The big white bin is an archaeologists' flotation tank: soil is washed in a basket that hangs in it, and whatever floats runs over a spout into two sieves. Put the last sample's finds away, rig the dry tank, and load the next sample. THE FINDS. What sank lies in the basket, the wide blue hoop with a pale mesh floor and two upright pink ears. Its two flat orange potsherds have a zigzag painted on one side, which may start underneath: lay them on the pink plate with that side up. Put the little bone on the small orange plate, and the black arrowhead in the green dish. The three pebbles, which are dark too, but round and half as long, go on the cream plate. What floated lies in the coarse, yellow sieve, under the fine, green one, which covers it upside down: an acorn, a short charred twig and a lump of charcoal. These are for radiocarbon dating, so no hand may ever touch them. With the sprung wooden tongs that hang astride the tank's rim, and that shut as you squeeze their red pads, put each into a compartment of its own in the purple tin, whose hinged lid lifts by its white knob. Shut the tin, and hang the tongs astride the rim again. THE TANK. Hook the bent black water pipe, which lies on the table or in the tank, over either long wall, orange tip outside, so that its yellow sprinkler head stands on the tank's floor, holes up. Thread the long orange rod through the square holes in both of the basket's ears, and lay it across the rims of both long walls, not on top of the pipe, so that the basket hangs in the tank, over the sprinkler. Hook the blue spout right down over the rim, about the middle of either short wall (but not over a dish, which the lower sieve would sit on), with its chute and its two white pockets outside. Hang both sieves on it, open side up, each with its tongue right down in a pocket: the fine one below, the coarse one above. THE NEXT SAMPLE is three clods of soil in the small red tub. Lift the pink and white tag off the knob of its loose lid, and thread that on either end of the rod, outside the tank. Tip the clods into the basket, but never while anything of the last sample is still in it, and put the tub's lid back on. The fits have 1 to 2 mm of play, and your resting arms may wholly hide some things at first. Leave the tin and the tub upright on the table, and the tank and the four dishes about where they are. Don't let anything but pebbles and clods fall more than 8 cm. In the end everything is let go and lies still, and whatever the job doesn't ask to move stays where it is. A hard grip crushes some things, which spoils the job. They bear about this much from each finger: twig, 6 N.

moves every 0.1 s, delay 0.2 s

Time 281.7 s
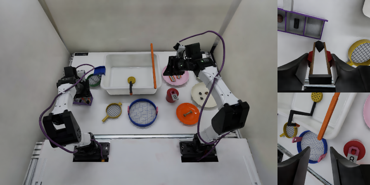C559 R542678391443566549582541540039 L421711370498590544599495514043

L493502516509513499500
L496502515509513499500
L497500515509512499500
L497501515508512499500
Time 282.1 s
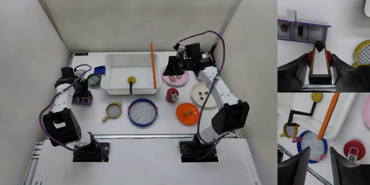C559 R542678391443566549582541540039 L418713372502588547600496504043

L497501514508511499500
L499500513507509498500
L502499512507507498500
L504498511507506498500
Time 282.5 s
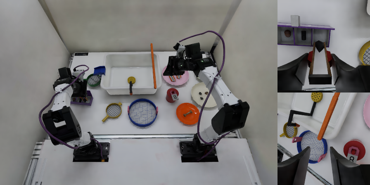C559 R542678391443566549582541540039 L415714374504587549600497498043

L505498510506506498500
L505498509506505498500
L504497509505505498500
L504498508505504498500
